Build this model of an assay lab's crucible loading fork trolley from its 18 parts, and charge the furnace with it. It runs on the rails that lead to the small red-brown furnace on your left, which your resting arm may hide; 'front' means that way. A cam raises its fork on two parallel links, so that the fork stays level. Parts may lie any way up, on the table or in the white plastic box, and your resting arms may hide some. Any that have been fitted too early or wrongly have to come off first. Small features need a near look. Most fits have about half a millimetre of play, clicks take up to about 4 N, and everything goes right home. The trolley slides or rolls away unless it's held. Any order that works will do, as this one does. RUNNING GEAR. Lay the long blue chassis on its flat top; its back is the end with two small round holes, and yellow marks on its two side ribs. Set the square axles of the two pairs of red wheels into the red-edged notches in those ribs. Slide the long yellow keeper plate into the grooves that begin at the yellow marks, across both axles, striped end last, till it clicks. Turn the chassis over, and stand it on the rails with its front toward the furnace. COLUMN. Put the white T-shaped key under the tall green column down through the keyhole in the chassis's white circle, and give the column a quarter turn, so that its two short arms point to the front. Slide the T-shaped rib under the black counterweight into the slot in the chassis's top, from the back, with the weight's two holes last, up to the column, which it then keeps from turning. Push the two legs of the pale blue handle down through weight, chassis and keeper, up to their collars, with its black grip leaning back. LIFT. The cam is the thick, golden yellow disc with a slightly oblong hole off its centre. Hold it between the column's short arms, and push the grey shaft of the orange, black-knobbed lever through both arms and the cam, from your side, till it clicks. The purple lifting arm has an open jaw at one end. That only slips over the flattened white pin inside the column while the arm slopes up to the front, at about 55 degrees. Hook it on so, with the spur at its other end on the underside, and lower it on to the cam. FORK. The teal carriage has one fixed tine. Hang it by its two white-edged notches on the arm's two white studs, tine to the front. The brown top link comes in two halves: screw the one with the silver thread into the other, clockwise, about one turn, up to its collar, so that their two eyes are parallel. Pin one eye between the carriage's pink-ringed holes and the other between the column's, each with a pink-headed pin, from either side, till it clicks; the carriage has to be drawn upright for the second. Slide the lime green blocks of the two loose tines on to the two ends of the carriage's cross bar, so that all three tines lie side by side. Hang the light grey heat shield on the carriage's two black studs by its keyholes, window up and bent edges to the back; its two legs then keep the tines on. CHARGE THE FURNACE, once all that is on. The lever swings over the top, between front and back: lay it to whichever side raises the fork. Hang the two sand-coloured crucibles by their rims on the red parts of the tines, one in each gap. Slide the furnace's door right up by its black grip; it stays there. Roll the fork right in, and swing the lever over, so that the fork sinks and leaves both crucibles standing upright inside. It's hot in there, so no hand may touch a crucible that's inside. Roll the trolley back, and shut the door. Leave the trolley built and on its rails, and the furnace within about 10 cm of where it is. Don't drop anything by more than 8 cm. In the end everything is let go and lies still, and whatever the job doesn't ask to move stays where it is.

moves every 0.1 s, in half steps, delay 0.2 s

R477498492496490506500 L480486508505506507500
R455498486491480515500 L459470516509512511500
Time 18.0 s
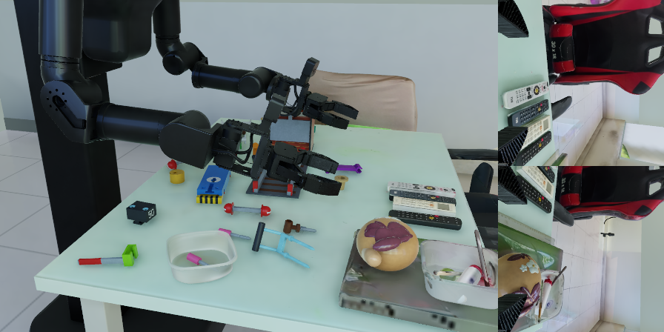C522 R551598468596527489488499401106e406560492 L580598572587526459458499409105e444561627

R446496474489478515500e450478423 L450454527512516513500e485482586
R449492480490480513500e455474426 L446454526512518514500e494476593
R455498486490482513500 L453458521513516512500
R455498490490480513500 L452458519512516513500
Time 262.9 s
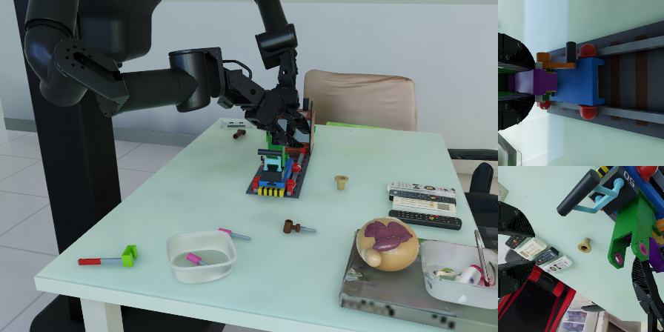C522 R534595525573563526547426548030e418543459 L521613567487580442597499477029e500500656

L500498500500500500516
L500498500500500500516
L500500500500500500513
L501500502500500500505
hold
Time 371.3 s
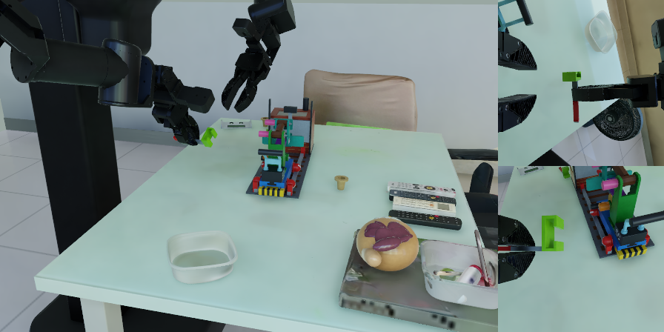C522 R465599537528579555461562432006e392521442 L487584556458571443419499559032e501484658

R512486536508504499494
R512488530506504500494
R510490524
R508492520504502499494
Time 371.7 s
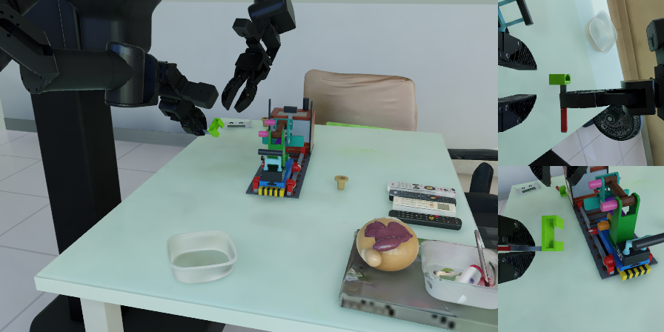C522 R469596546532574559459567438006e393528445 L487584556458571443419499559032e501484658

R509492516
R508494514504502499494
R507494512
R506496515504502500494
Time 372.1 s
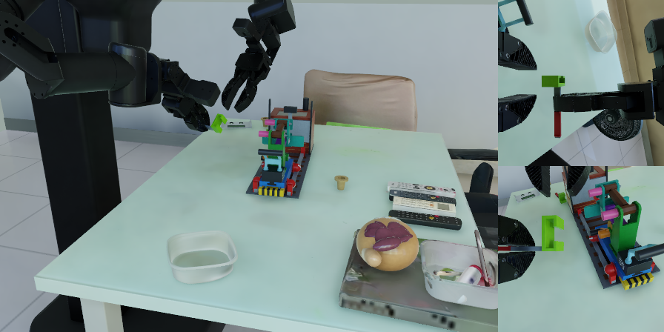C522 R471594550534572561459569441006e393531448 L487584556458571443419499559032e501484658

R506496515
R505498507
hold
hold
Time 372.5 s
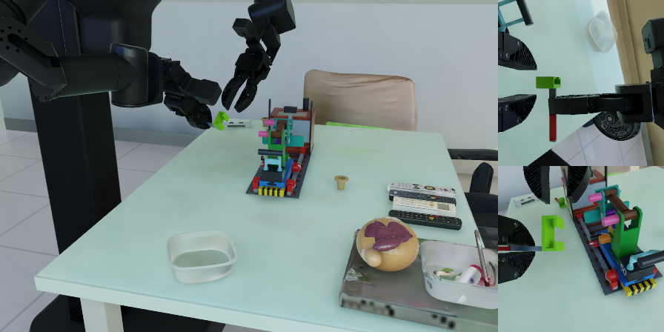C522 R472593552534571562458570442006e394533449 L487584556458571443419499559032e501484658

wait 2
L493514492
L485526484499498503500
L485526484
L490520487
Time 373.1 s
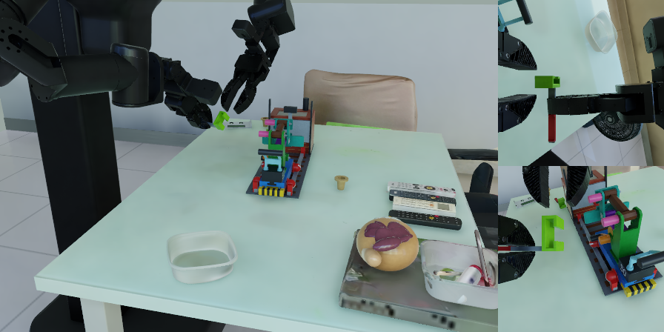C522 R472593552534571562458570442006e394533449 L486585556458571443419499558032e501485657

L492516486
L492514486
L495512487
L499508492
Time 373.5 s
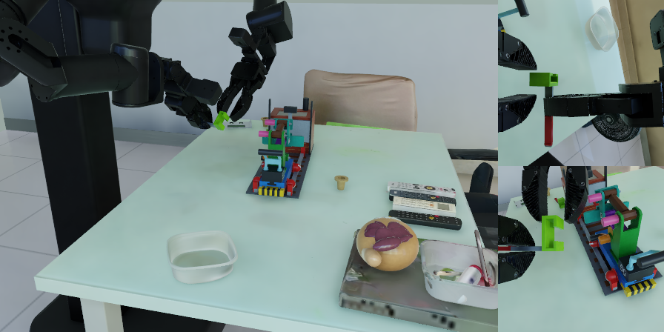C522 R472593552534571562458570442006e394533449 L484589553458570443419498558032e503488654

L499506492
L496508491
L496510489
L499508492500500500468
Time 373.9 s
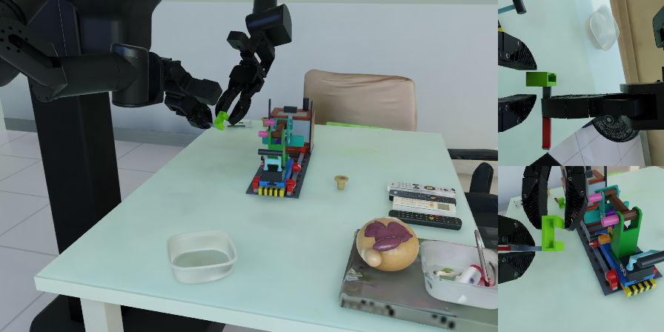C522 R472593552534571562458570442006e394533449 L482591552458570443419498558032e504489652

L500502496499500498468
L501500497499500498478
L497500499500500500483
L497500499500500500483
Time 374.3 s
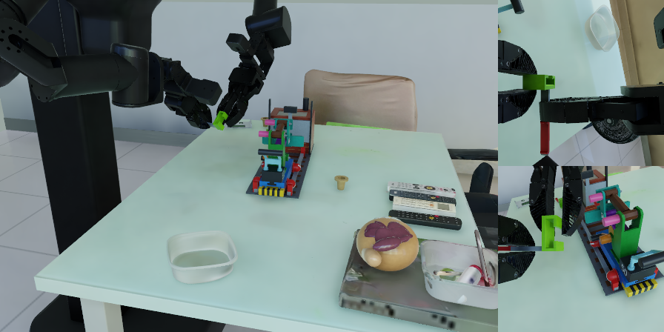C522 R472593552534571562458570442006e394533449 L483592551458570442418499558018e505490651

L497500499500500500483
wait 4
R500498500501500497514
R500498500501500497512
R498500501500500500510
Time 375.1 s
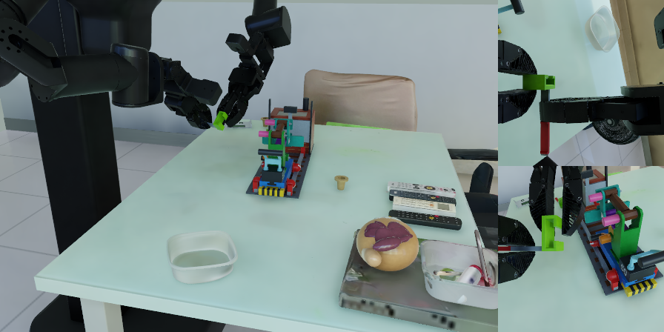C522 R472593552534571562459571442007e394533449 L483592551459570442418499557018e505490651

R493500505 L504500500
R493500505 L504500500
R495500504 L504500500
R497500503
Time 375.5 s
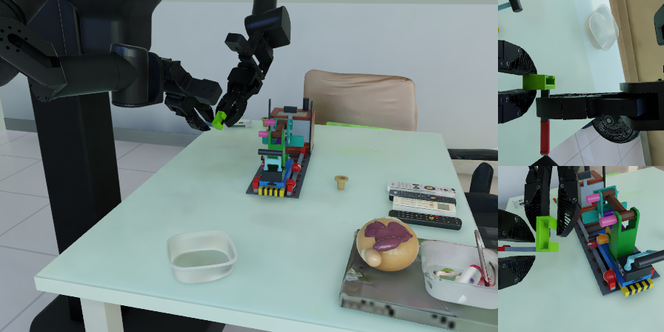C522 R472593552535571561459570442017e394533449 L482592550458570442418499558018e505490651

hold
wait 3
R491480482
R479460465
R495444461497492493500
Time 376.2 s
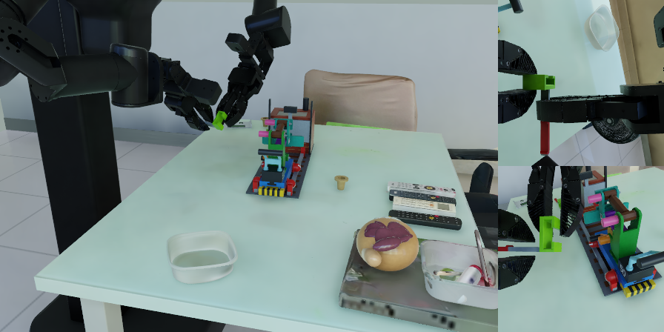C522 R471592552534570562459571443017e394530447 L482592550458570442418499558018e505489651

R510436470494484485500
R518454480495488487500
R524458490494484485540 L503476501500502500490
R531450496492476480540 L508452503501504497490
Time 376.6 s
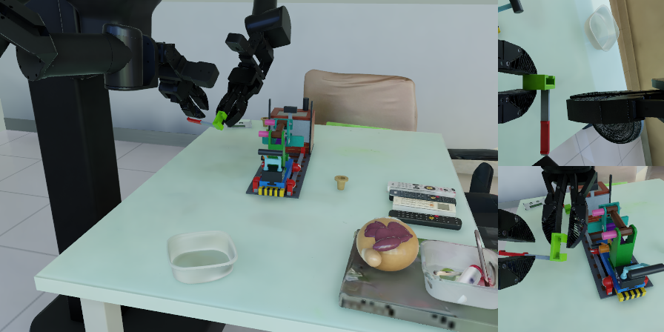C522 R470581546534570563468572438017e395522441 L482592550458570442418499558018e505488651

R545450493490474474533 L532458509503514490490
R545460495490474476515 L552478516506524483490
R545472495488474477506 L569492515506528478490
R547476494490474476500 L569494515506528478490
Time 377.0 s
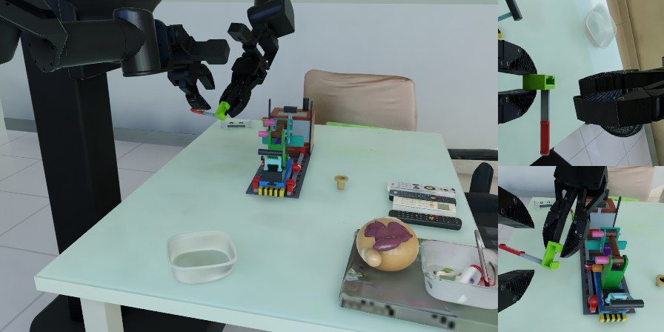C522 R475572546531569566491571430057e401521440 L488586554457574449424501566018e505484651

R547484494490474476500 L570498517506528478490e508492482
R547490494490474476500 L567498516506528478490e508496482
R544494497490474476500 L566500514504528479490
R542496498491474478500 L564500515505528481490
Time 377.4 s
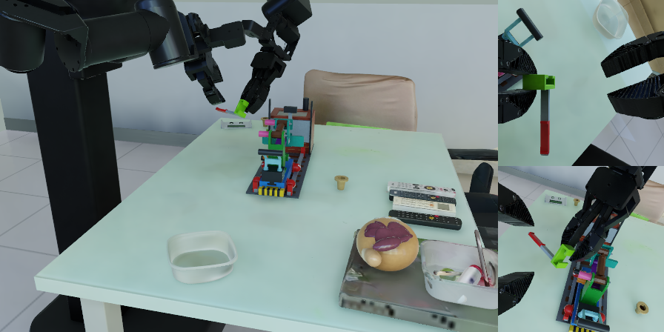C522 R483569546529568567517565426059e410524442 L501585558460583462441508580018e506481647

R540496499491474478500 L569500515507528480490
R542496498491474478500 L569498515506528478490
R540496499491474478500 L567498516506528478490
R542496498491474478500 L568498518507528480490
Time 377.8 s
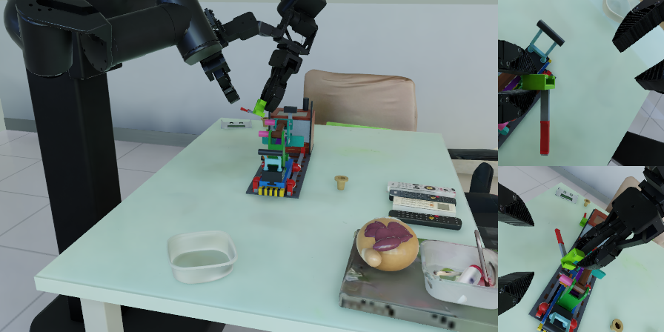C522 R490569546526568568542556428059e420526444 L515586562465590474461511591018e508479642

R540496499491474478500 L567500516507530480490
R540496499491474478500 L567500516506528478490
R537498500491472478500 L565500517507528480490e506508478
R537500500491472478500 L565500517507528480490e506510478
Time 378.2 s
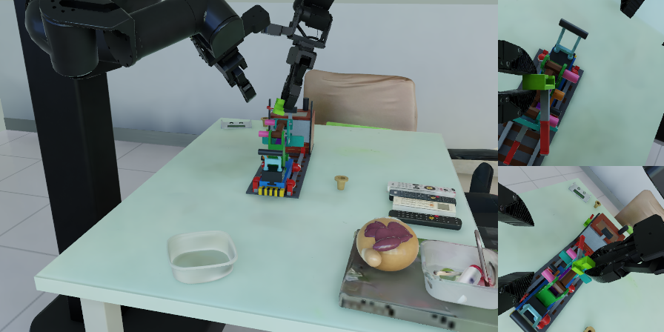C522 R497569546524569569561544435059e428526446 L527586566474595484480511597018e510478637

R537512500492474480500 L564502513505528481490
R537522500492474480500 L564502513505528481490
R533540502492474480500 L564516513507528480490
R531552502492474480500 L562528514507528480490
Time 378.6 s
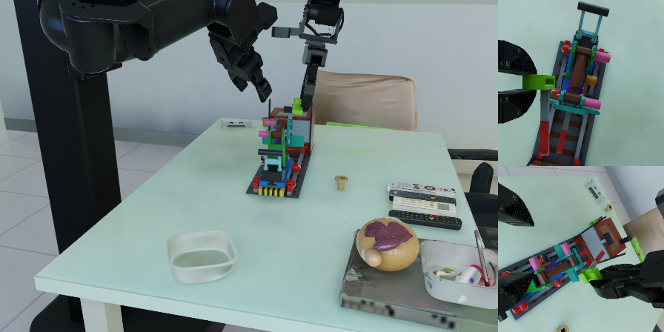C522 R504571546521569569580529447059e434525448 L540586571486599493502507600018e511480632

R515538500496484489500 L535522505504516490490
R513542501496486491500 L520536501502508495490
R523558499495484487500 L518558501500510494490
R519566499494484490500 L512564504502510495490
